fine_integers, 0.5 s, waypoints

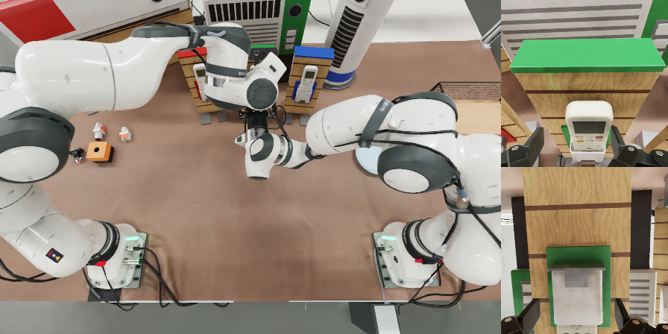R 543 7 171, 100 3 1, -3 100 1, 83. L 543 19 264, 75 3 -67, 4 -100 -1, 76. Camera -53 22 929, 36 1 -93, 0 -100 -1
54287,714,17106,-135,15582,369,8326,54261,1862,26427,-28467,-503,-12765,7627

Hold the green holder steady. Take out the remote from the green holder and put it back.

55245,857,16844,-260,15683,280,8362,55766,814,25970,-28361,-426,-13128,7650
